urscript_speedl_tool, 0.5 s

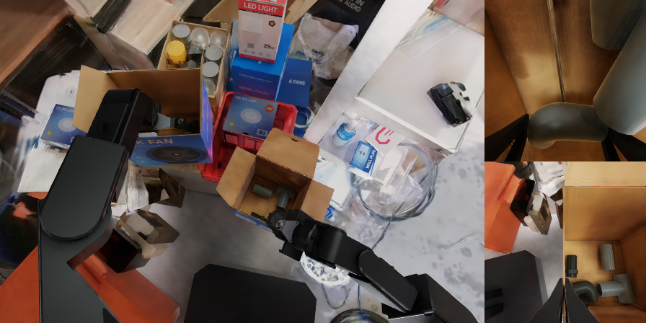R 70 669 26, -61 75 27, 42 2 91, 2. L -278 717 309, -21 97 15, -2 15 -99, 68. Camera 976, 0 96 28, 100 0 0

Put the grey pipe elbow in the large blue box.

speedl(in_tool([0.000, 0.000, 0.000, 0.00, 0.00, 0.00]), a=5) # right
rq_move(255) # right
speedl(in_tool([0.004, -0.001, -0.001, 0.00, 0.02, 0.01]), a=5) # left
rq_move(44) # left
